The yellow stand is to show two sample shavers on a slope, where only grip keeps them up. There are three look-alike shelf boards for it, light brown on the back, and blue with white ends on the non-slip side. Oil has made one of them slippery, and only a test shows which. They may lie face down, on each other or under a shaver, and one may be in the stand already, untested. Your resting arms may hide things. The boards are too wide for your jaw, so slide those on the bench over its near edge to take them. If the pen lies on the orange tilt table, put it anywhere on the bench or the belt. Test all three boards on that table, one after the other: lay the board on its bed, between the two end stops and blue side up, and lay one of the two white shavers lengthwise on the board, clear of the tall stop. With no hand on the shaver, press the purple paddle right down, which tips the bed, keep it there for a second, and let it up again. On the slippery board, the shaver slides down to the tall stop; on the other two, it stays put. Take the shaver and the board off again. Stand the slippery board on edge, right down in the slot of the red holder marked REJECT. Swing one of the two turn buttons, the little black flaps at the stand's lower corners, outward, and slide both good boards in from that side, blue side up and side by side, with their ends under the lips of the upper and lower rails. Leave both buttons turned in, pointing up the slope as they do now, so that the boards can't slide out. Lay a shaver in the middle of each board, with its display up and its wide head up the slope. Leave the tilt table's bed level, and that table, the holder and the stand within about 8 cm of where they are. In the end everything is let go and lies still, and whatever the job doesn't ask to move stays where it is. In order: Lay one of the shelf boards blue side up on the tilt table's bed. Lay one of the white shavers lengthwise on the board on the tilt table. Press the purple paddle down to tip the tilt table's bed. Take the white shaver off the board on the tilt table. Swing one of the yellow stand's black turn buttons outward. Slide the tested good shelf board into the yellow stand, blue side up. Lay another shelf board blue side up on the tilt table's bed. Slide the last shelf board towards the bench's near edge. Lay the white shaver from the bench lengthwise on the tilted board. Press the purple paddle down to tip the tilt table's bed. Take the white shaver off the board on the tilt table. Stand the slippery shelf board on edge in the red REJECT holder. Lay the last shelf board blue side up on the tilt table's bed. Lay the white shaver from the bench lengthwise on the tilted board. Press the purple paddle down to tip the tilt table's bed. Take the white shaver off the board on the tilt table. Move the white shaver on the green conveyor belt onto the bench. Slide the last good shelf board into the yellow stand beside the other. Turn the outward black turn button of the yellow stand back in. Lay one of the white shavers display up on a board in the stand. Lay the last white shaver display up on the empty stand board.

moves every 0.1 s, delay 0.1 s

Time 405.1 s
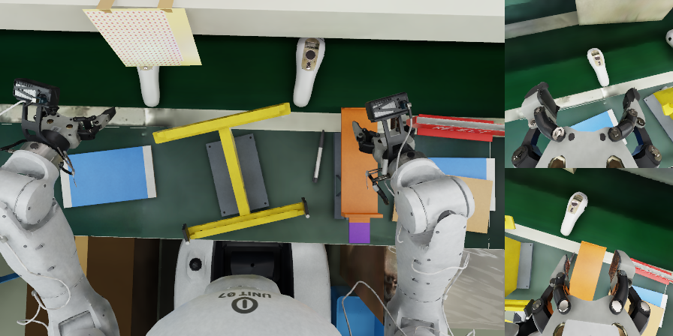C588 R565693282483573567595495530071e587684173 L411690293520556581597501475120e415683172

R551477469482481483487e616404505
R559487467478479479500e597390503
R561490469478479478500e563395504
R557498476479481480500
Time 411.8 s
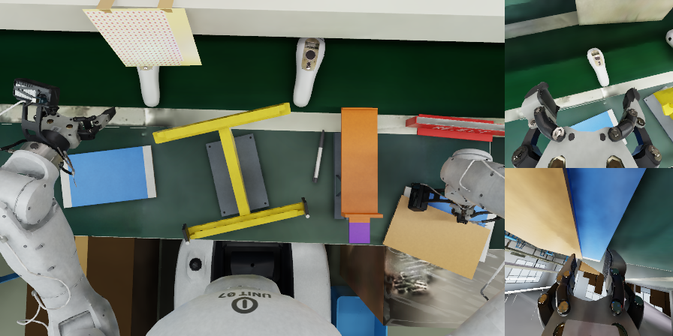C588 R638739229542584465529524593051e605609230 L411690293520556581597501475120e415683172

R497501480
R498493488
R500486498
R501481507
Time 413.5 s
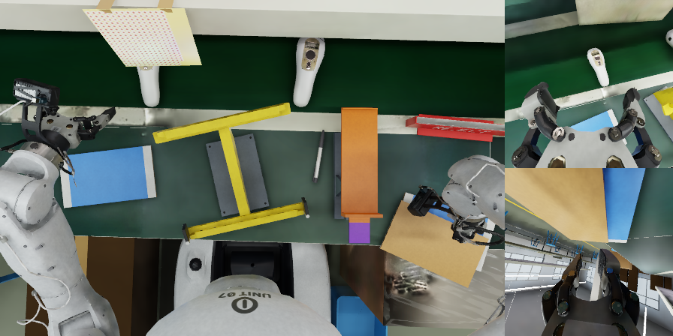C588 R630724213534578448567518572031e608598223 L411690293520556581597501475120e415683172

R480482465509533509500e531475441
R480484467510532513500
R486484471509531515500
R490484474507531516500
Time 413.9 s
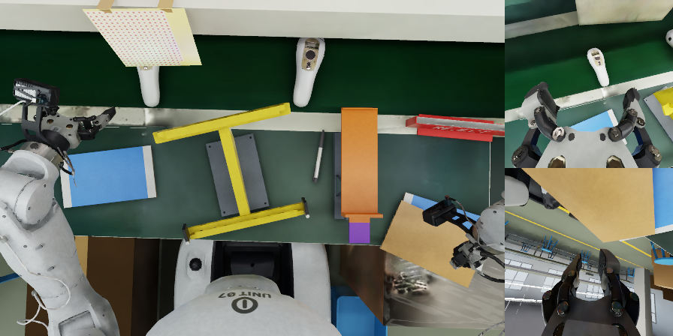C588 R621717198498586449589524538031e617588204 L411690293520556581597501475120e415683172

R499486480505531516500
R504488482504532516500e510502472
R508493486505533512500e511507474
R509496488505533510500
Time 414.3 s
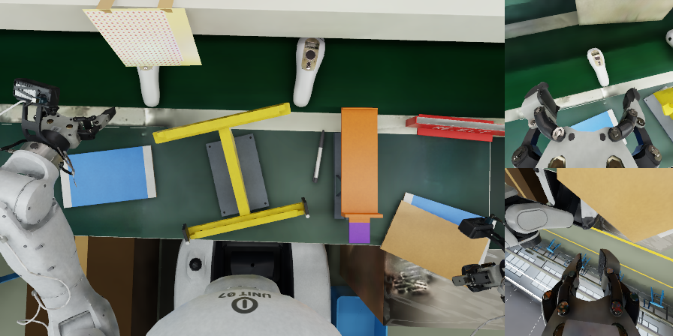C588 R618712190457584467589545499031e620586191 L411690293520556581597501475120e415683172

R508501490508532508500
R508506490511532506500
R504510490514531505500e510514466
R502513491516530504500e509518439
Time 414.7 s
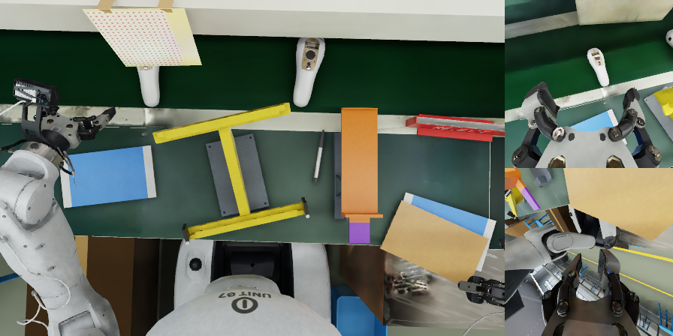C588 R619712187440580504575558468031e623590182 L411690293520556581597501475120e415683172

R497515495519530505500
R495517500523531506500
R493521500525533507500e481551393
R490526501528537509500e461570379
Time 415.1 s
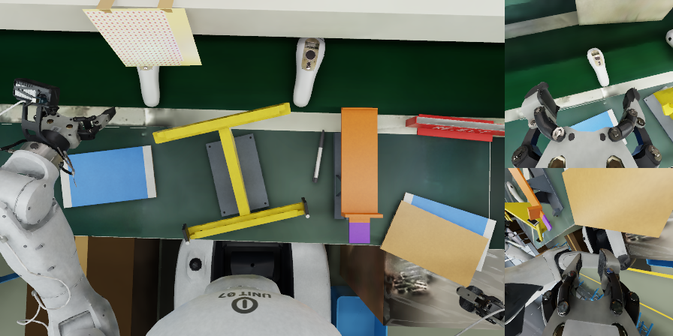C588 R620716184444573539560568458031e623598158 L411690293520556581597501475120e415683172

R485533500530542512500e443590379
R478541501532545515500e424609387
R471550504531547520500e415621409
R466555508530547523500e412624437
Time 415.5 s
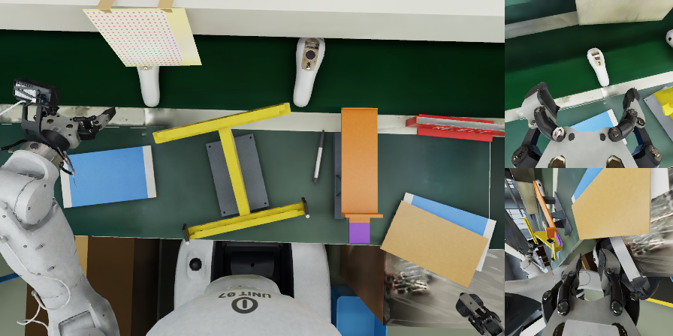C588 R623721181461558572542581458031e611614130 L411690293520556581597501475120e415683172

R467554512525540526500e427611470
R474547513518529525500e447588497
R489530511509516517500
R499519505505510511500
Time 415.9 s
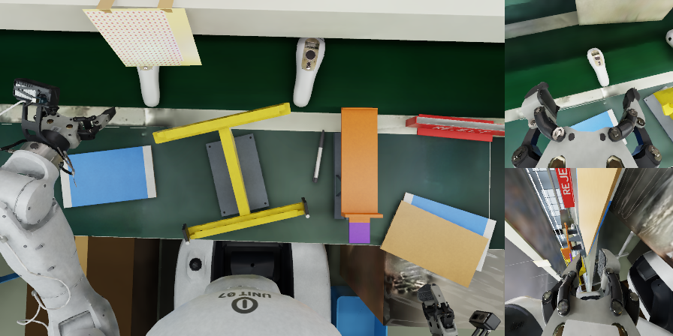C588 R613737184487527596498596473031e588648117 L411690293520556581597501475120e415683172

R498510502502505506500e486519504
R498505501e489509500
R502499500
hold
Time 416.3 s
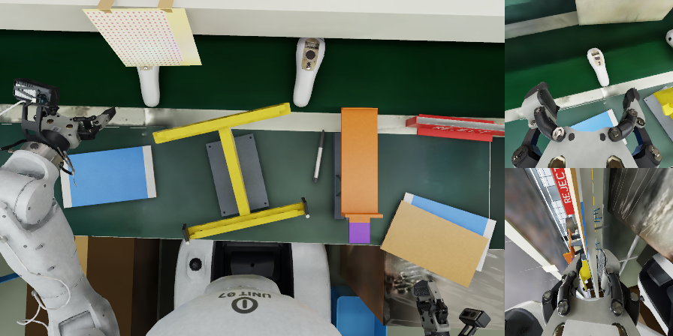C588 R613741185491523597489596476031e584655119 L411690293520556581597501475120e415683172

hold
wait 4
R500500511
R499500522
R497499529e491509502
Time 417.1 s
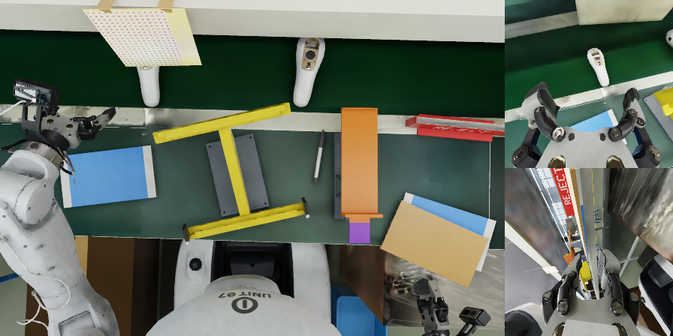C588 R614741187493524597489596476031e583656119 L411690293520556581597501475120e415683172

R497499530e487512503
R501497526
R500498522502501500500
R499500512501500500469
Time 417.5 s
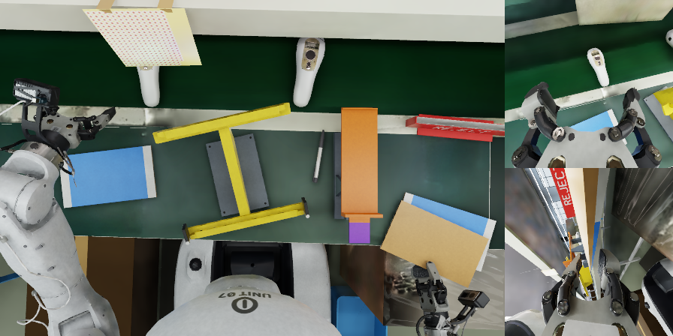C588 R613741198492523597489596476031e581658119 L411690293520556581597501475120e415683172

R498500504501500500469
R498500501500499500482
R499501500500500501488
R499501500499500501488e497502500
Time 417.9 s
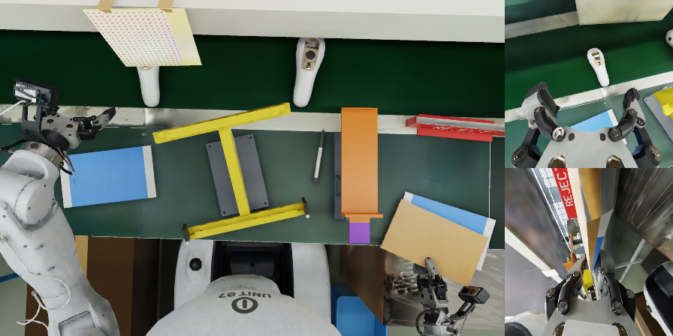C588 R613740200493522597489597477012e580659120 L411690293520556581597501475120e415683172

R499502500499499500488
hold
hold
R498501500
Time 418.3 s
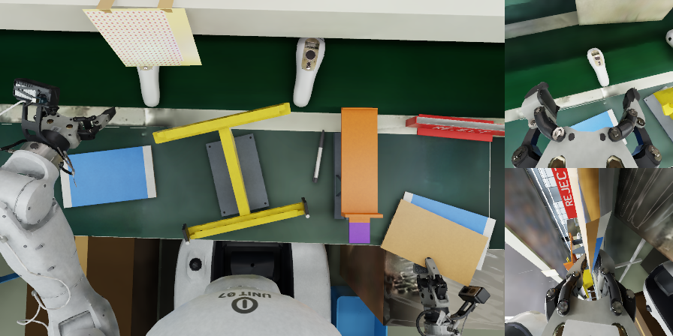C588 R613740200492522597489597477012e580659120 L411690293520556581597501475120e415683172

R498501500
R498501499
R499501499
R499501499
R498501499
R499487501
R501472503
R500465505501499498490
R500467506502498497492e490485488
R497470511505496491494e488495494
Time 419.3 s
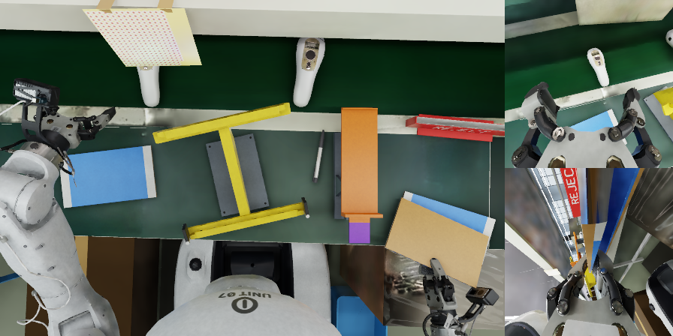C588 R612731202491523597490597476007e579653116 L411690293520556581597501475120e415683172

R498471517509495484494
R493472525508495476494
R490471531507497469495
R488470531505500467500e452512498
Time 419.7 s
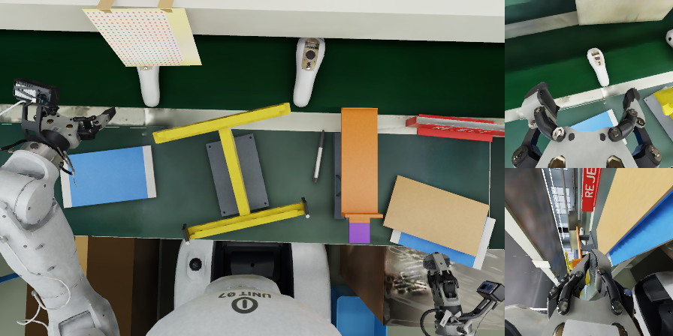C588 R610722209489519598519597483000e572653114 L411690293520556581597501475120e415683172

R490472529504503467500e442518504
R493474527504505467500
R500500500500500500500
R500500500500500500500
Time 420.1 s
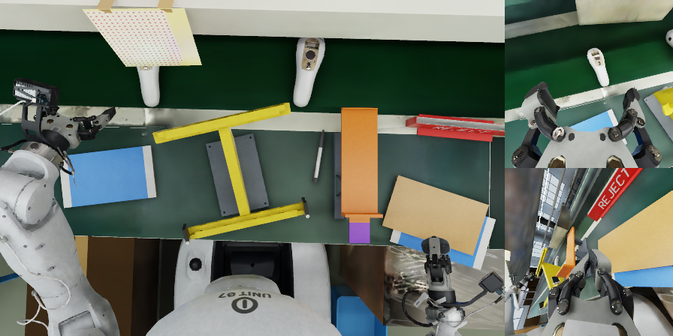C588 R606714219498519598554583485000e554658115 L411690293520556581597501475120e415683172

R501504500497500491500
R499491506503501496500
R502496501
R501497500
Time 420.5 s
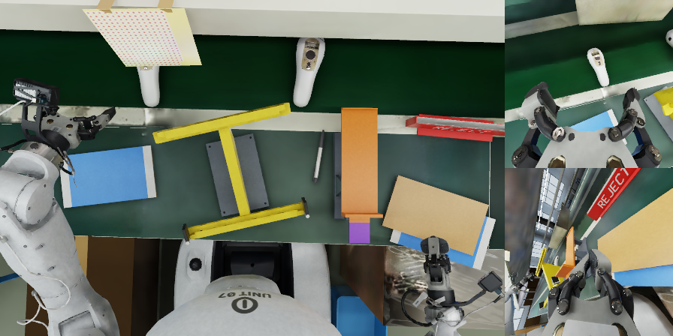C588 R606715218498521598557581484000e554658115 L411690293520556581597501475120e415683172

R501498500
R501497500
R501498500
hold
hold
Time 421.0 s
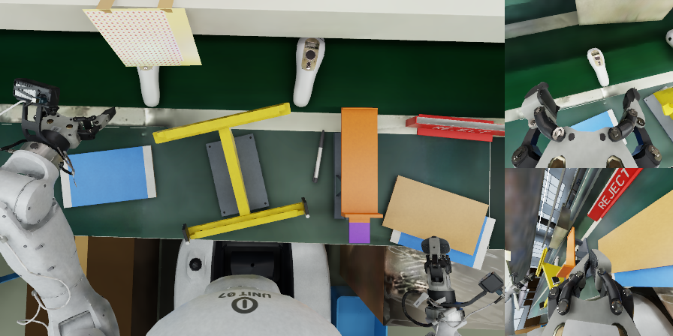C588 R606715218498520598557581484000e555658115 L411690293520556581597501475120e415683172

hold
R501497503496493495540
R503494506492486491540
R506490510488480487540
R507491511486476484521
R507491512486474482508
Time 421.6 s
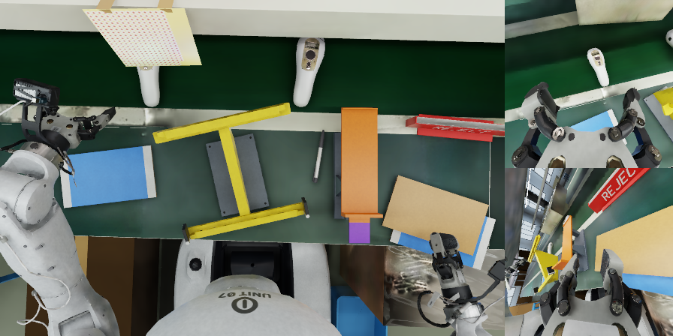C588 R607713221481534592570570488045e568654114 L411690293520556581597501475120e415683172

R508493512485473482500
R507495512485473483500e564475516
R508496512486474483500
R507499511485474483500
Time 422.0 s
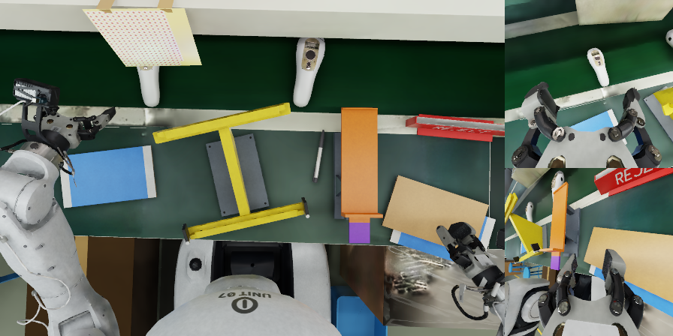C588 R610711225461559571586550506049e592647119 L411690293520556581597501475120e415683172

R509499511485474483500
R509500512485474483500
R509502512485474483500
R509504512486473483500
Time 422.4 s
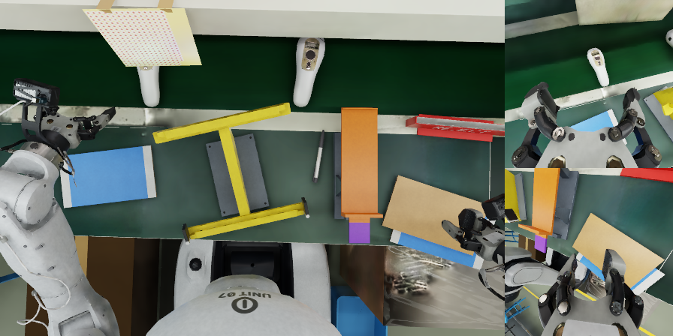C588 R613711229457582539590533530049e612638133 L411690293520556581597501475120e415683172

R509506512486473483500e535475553
R509509512485474483500e530474557
R509511511485474483500
R509514510485474483500
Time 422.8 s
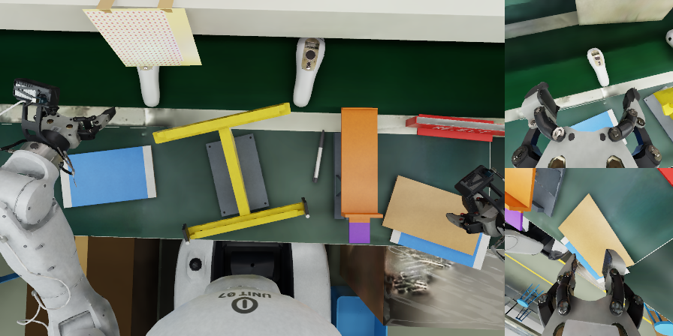C588 R618714233471595506579521557049e626629155 L411690293520556581597501475120e415683172

R508517511485474483500
R508520510485474484500
R508522510485474484500
R508523508486478486500
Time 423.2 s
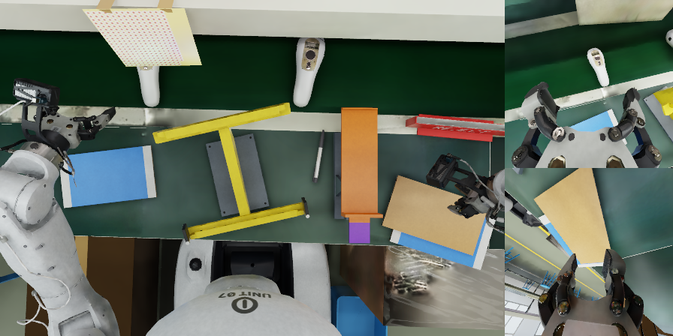C588 R622720238497598479558518579049e630625179 L411690293520556581597501475120e415683172

R506523507488481488500
R506520504491486490500
R504517503493489493500
R503509500496495496500
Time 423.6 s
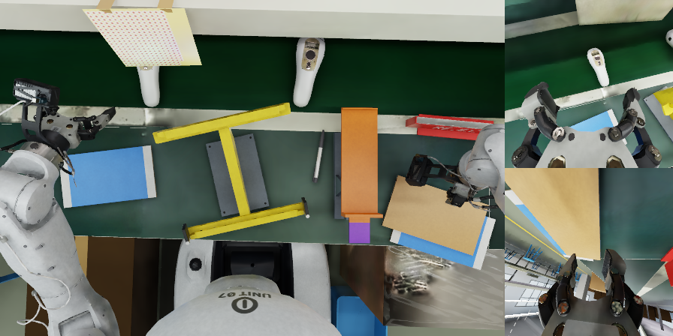C588 R625728241519593467541523588049e627624198 L411690293520556581597501475120e415683172

R501504499
hold
hold
hold
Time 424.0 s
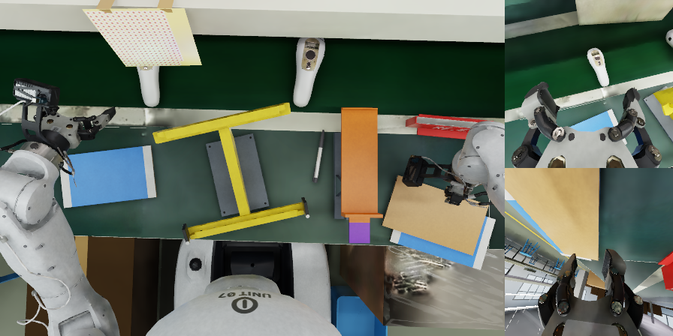C588 R625730241522591466539524589049e625625202 L411690293520556581597501475120e415683172

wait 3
R500506499
R500513498
R501516497
R501516497
R500515497
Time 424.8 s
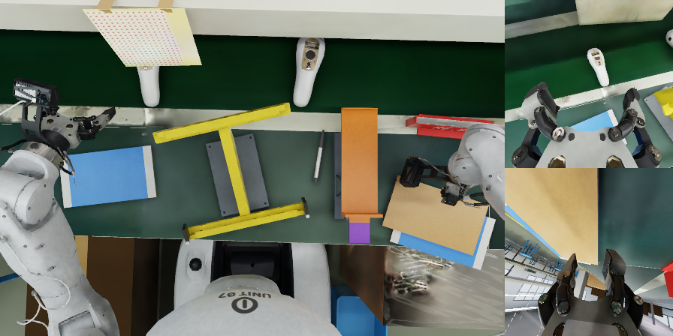C588 R625735240522591466539524589049e625626203 L411690293520556581597501475120e415683172

R500514496
R498508492
R497503488
R496501486
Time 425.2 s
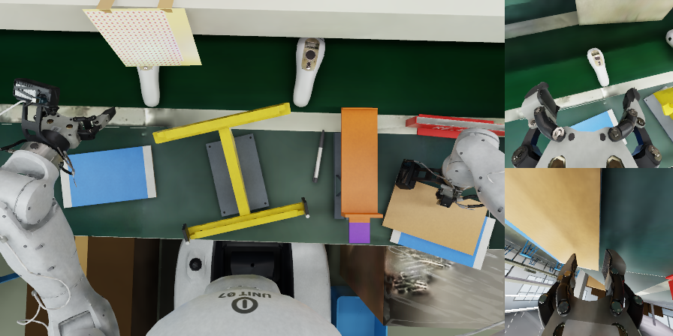C588 R624739238522591466539524589049e624627204 L411690293520556581597501475120e415683172

R497500487
R497500489
R498500493
R499500493
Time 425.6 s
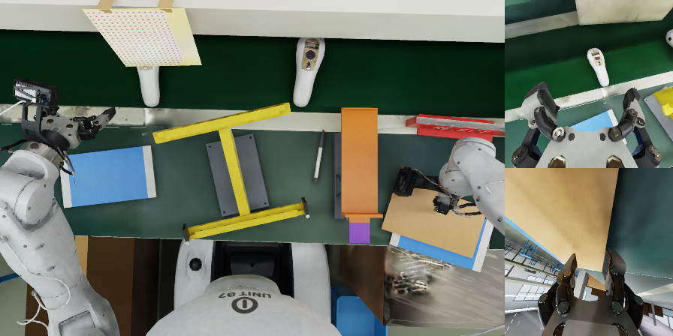C588 R623739234522591466539524589050e625627201 L411690293520556581597501475120e415683172

R499500492
R498500491e502495497
R498499491e501495498
R498499494
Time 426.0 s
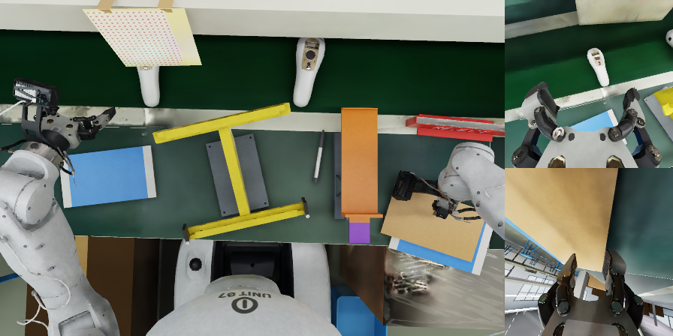C588 R623739232522591466539524589050e626626200 L411690293520556581597501475120e415683172

R499500497
R499500498
hold
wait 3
R501489502
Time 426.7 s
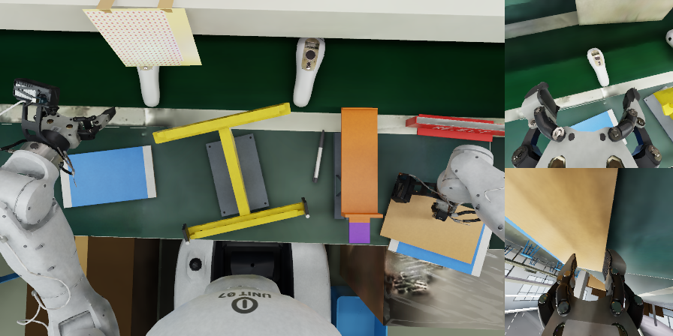C588 R622739231522591466539524589050e626625199 L411690293520556581597501475120e415683172

R502479505
R501480507500504502500
R499485506501508503500
R499491501500517505480
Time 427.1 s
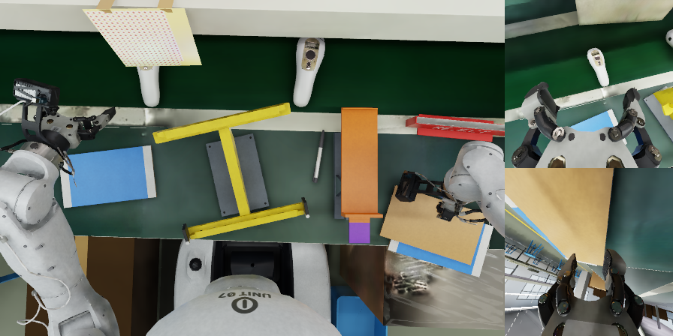C588 R622733231519591463542526587050e627624197 L411690293520556581597501475120e415683172

R497495498498526507480
R498498497500530510487
R499500496503531513500
R499501494506530515500
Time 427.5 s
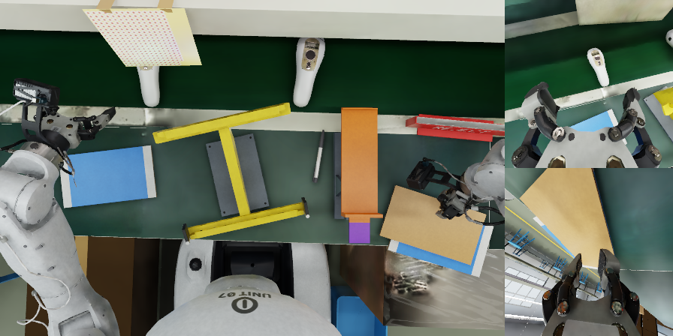C588 R619732229492591460566535567030e628624193 L411690293520556581597501475120e415683172

R499502494508529516500
R498501492511529517500
R498499490513528517500
R496496488515527516500
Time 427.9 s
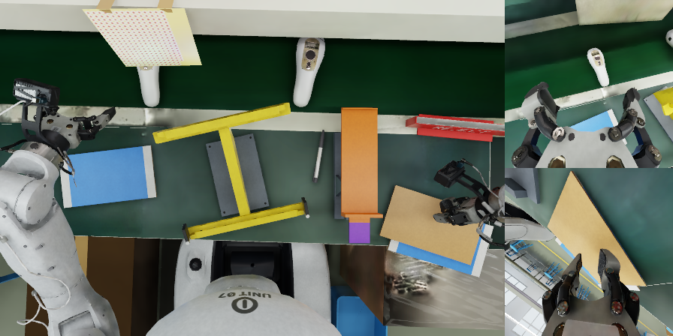C588 R616732227457589483579546542030e630625177 L411690293520556581597501475120e415683172

R494495487516526515500
R491492485518526515500
R490489484519525514500
R488485482520525513500e475504437
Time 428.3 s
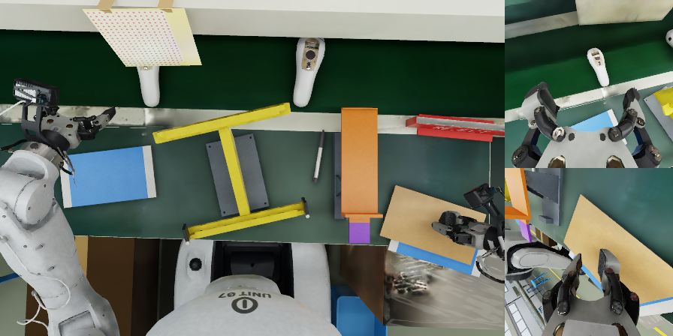C588 R613729222440576524580555524030e626627154 L411690293520556581597501475120e415683172

R486483482521524513500e467507439
R484481479522523513500
R484480480523524512500
R484479481523525512500
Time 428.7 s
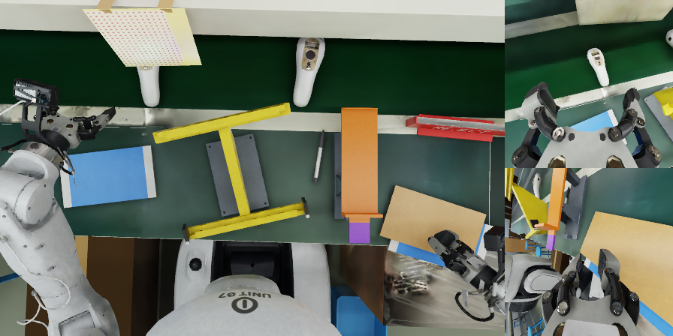C588 R607722215444551565576563516030e613631131 L411690293520556581597501475120e415683172

R484479480522525513500
R482479474523526515500e499484496
R480479467525529518500e485501487
R483480467526533519500
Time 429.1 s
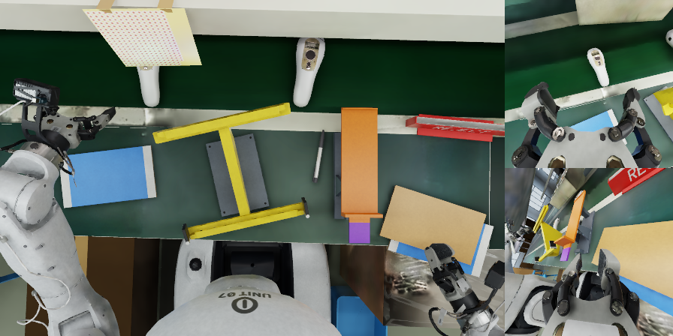C588 R603715211461523589571569513030e605630122 L411690293520556581597501475120e415683172

R485485468525535520500e460529476
R488493475521535519500e456535480
R491502483516531517500
R497507489513529516500
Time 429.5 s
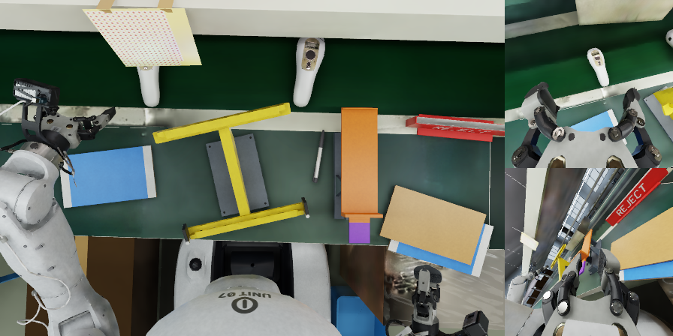C588 R599709201504489599557582507030e591639115 L411690293520556581597501475120e415683172

R500510490512529516500
R502515491509530515500
R504520493506530516500
R506525495504530516500
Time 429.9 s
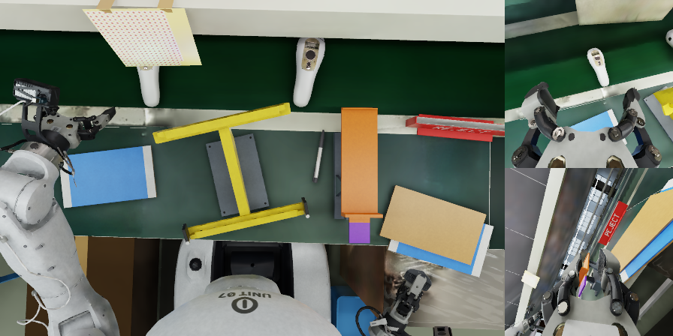C588 R600714196549481585539592498030e573651113 L411690293520556581597501475120e415683172

R507527496502530516500
R508530499499528515500e462521510
R510532500496525514500e464519511
R513533500495519512500
